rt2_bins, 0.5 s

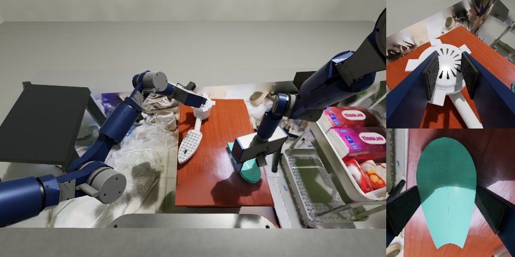R 447 -208 34, 1 0 -100, -32 95 0, 73. L 714 -36 112, 47 -62 -63, -70 -70 16, 29. Base. Camera 120 -2 640, 63 0 -77, 0 -100 1

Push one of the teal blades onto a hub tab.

0 128 127 139 128 128 129 46 134 126 130 128 129 128 168 128 128 128
